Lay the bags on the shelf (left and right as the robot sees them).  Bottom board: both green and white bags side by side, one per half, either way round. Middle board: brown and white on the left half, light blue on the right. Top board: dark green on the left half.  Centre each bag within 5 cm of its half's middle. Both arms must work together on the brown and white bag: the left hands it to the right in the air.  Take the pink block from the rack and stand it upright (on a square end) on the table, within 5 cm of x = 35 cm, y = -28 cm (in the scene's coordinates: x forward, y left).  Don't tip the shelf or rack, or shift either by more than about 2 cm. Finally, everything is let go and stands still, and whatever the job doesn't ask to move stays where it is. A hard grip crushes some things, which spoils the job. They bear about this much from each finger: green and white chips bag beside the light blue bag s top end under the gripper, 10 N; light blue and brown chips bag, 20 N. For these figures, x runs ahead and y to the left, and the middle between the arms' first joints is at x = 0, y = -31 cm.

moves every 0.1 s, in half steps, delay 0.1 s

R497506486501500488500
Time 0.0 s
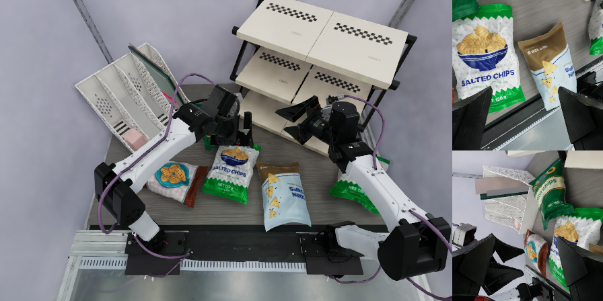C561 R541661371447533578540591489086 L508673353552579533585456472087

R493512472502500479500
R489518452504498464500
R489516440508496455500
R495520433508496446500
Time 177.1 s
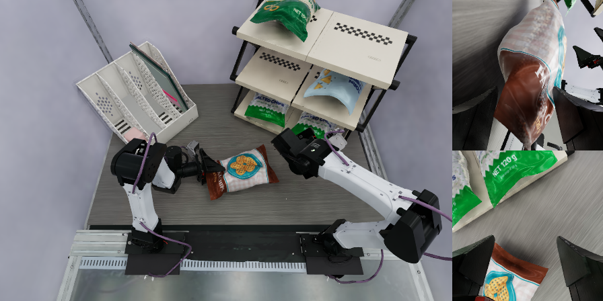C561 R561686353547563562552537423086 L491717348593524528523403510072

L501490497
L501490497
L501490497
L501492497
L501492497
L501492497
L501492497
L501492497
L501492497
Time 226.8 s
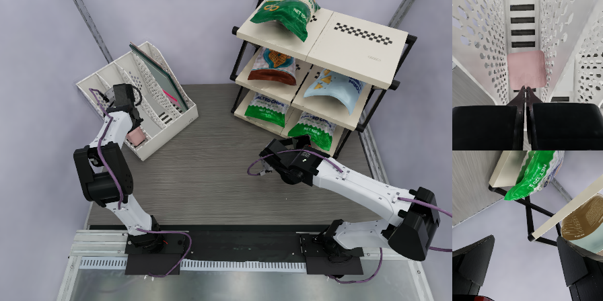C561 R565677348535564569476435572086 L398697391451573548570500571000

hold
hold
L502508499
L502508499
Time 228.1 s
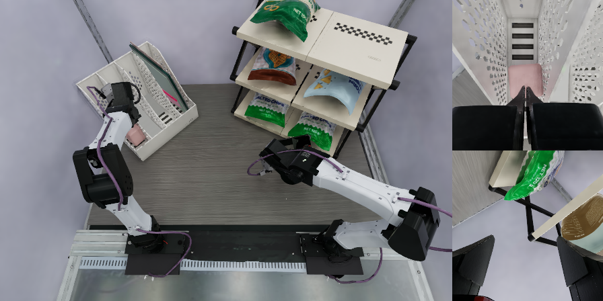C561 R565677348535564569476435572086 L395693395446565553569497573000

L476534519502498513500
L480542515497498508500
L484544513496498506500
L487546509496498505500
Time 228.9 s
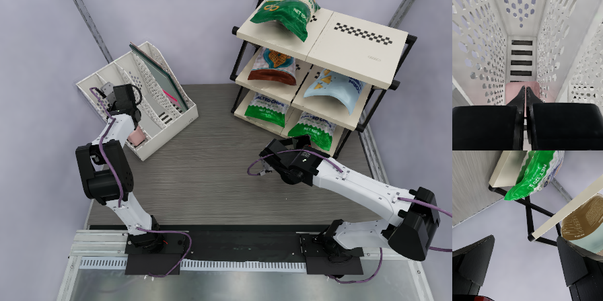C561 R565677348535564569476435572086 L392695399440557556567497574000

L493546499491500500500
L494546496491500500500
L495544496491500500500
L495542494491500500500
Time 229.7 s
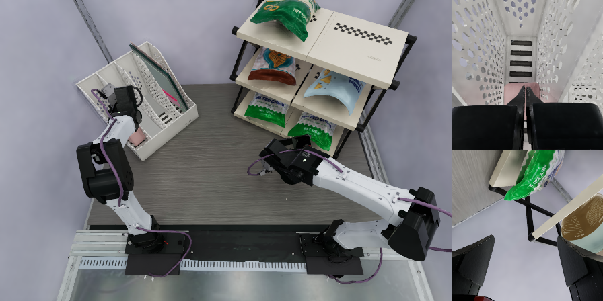C561 R565677348535564569476435572086 L392696400440557556567497574000

L495538496488502499500
L495538496490500498500
L495538496490500498500
L495534496490500498500
L498526496493502499500
L501524497493502499500
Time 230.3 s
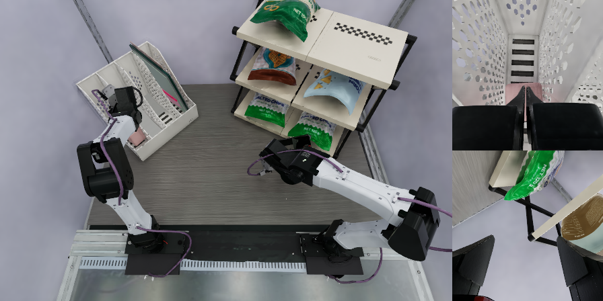C561 R565677348535564569476435572086 L391698399440557555566498575000

L501526497493502499500
L501524497495502498500
L501524497495502498500
L501524497495502498500
L501524497495502498500
L501524497495502498500
L501524497495502498500
L499518498
L500510500
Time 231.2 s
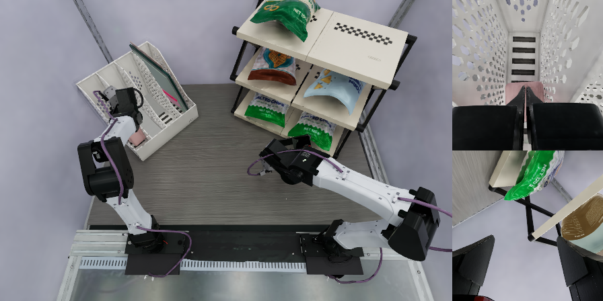C561 R565677348535564569476435572086 L391700399440559554567500575000

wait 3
L501506502
L501510502
L501516502
L503518501
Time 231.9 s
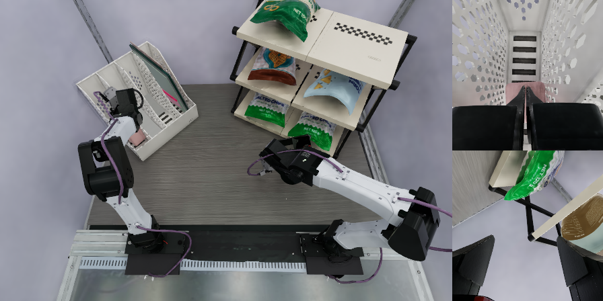C561 R565677348535564569476435572086 L391701399440559554567500575000

L503516501
L503516501
L504516498
L505516497
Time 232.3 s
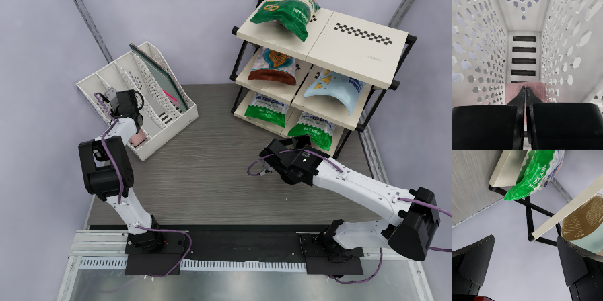C561 R565677348535564569476435572086 L391702399440558555567499575000

L507514492
L510514488
L512514485495504498500
L513512482495506498500
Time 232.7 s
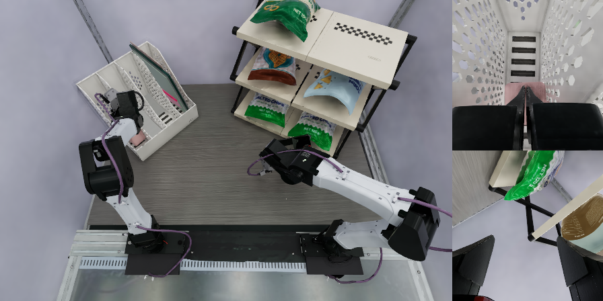C561 R565677348535564569476435572086 L391703399439557556567498575000

L516512478494506496500
L518512475492508497500
L521512471491508496500
L523512470491510496500
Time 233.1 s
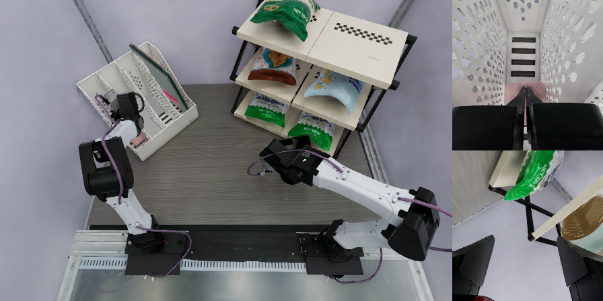C561 R565677348535564569476435572086 L391703399439555557567498574000

L520512474489508497500
L519514477488508495500
L517514480488506495500
L517514480488506495500
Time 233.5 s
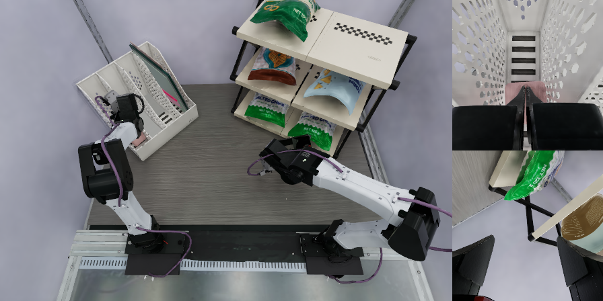C561 R565677348535564569476435572086 L391703398440555558568497573000

L517514480488506495500
L517514480488506495500
L517514480488506495500
L517514480489504497500
L517514480489504497500
L514514479489504497500
L512514480489504497500
L512514480489504497500
L513514482489504497500
L513514482489504497500
L513514482489504497500
L513514482489504497500
L513514482489504497500
L511514481489502497500
L510514484489502497500
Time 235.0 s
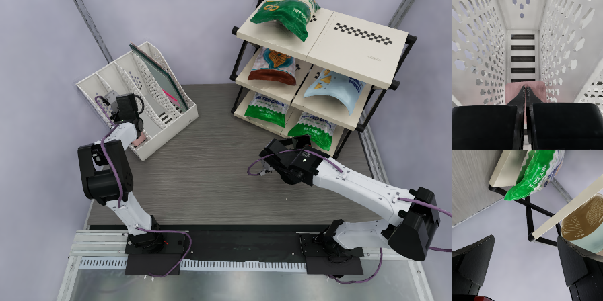C561 R565677348535564569476435572086 L392703397442556558569498572000

L504514487492500497500
L503514489493500499500
L502514490493500499500
L504514491493500499500
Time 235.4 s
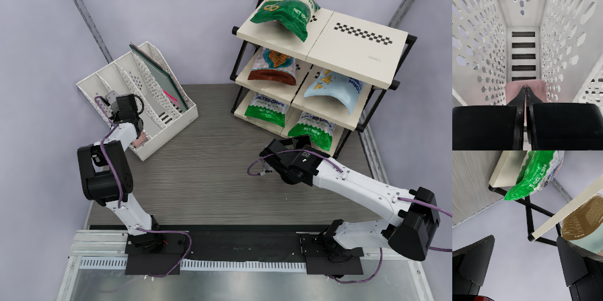C561 R565677348535564569476435572086 L392702396442557558570498572000

L502514490493500499500
L502514490495500498500
L502514490493500499500
L502514490493500499500
L504514491493500499500
L503514492493500499500
L503514492495500498500
L504514487493500499500
L507516483493502499500
L509516482493502499500
L510516479493504499500
L511518481493504499500
L512518480493504499500
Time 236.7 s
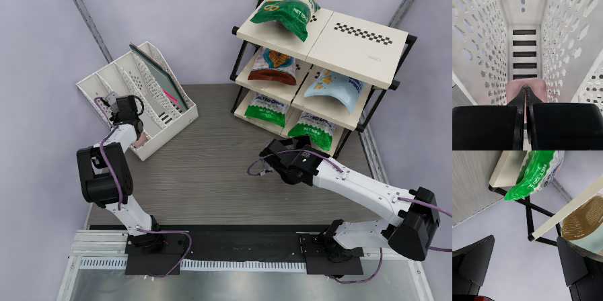C561 R565677348535564569476435572086 L393702395442557559570498571000

L511518486493504499500
L508520489493502499500
L505520493493502499500
L505520493493502499500
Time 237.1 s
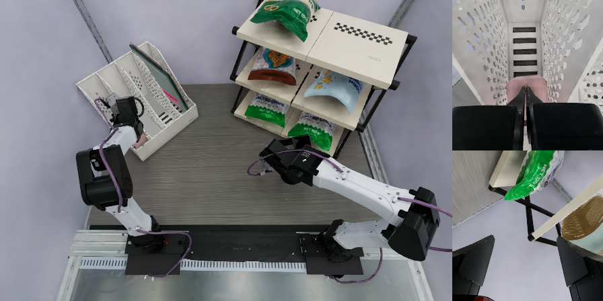C561 R565677348535564569476435572086 L394702393443557559571498570000

L505520493493502499500
L505520493493502499500
L505520493493500499500
L505520493493500499500
L505518493493500499500
L503518492495500498500
L503520492493500499500
L503518492495500498500
L503518492493500499500
L500518496493500499500
L497518499493498499500
L494516505493496499500
L489516510493494499500
L488514515493492499500
L485514519495490498500
L485510519496490500500
L484506517497488499500
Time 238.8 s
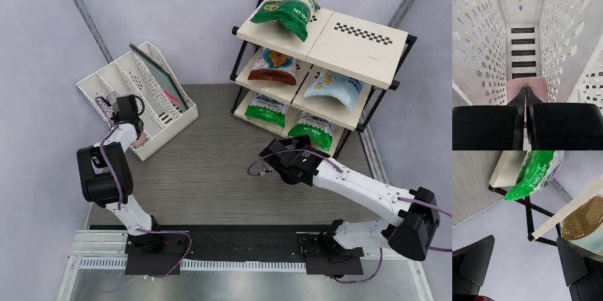C561 R565677348535564569476435572086 L393703395443558558571499570000

L488500515499490498500
L488494515499490498500
L489482514501490497500
L488472515501492497500
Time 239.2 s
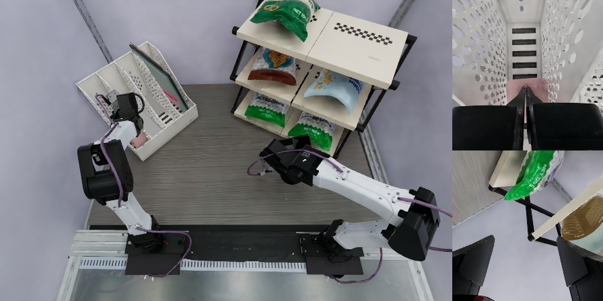C561 R565677348535564569476435572086 L393703396443560556570501571000

L486464516504492498500
L485458519506492499500
L482458527508492498500
L478456532513492498500
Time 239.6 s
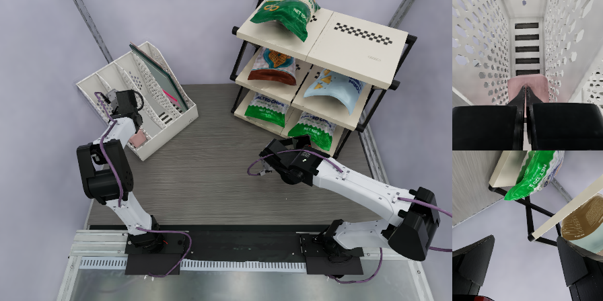C561 R565677348535564569476435572086 L393702394443564552570504571000

L471460540515492499500
L467464544517492498500
L467470549518492500500
L467472550519494502500
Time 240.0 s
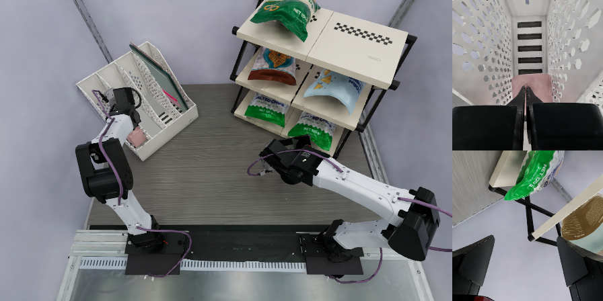C561 R565677348535564569476435572086 L391702395444567549570505571000

L473470548520494503500
L476472546520494503500
L476476546520494503500
L476476546520494503500
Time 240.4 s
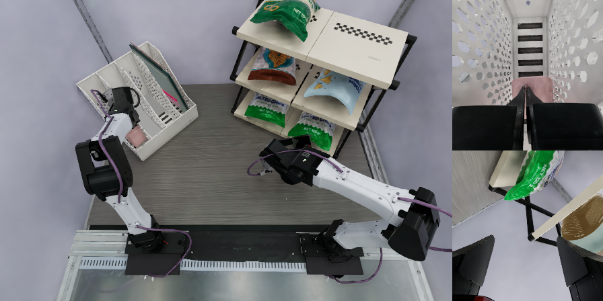C561 R565677348535564569476435572086 L391703395445568549569505572000

L475480544520494503500
L479484542520494503500
L481484541520494503500
L482484539520496503500
